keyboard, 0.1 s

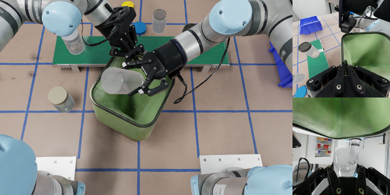R -44 536 257, -85 14 -51, 52 8 -85, 65. L -18 651 416, 55 79 -28, -45 0 -89, 8. Camera 926, 2 93 38, 100 -3 0

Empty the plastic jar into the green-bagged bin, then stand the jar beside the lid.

R> d4 f2 w7 i2 e1 j1 x40 L> x8
